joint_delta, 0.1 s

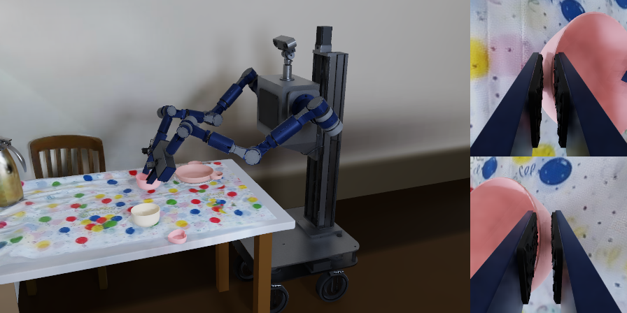R joints -40 104 82 -55 15 70 21, 721 -15 69, 50 43 -76, 1 -87 -48, 9. L joints -141 -102 116 -62 -25 76 -36, 721 97 72, 39 -46 -80, -3 -87 49, 7. Torso joints 385. Base. Camera 974 1885 825, -31 -89 -34, -94 33 0

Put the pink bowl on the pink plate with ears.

R494499486405495581535491 L502500506415507572462493 B500500500
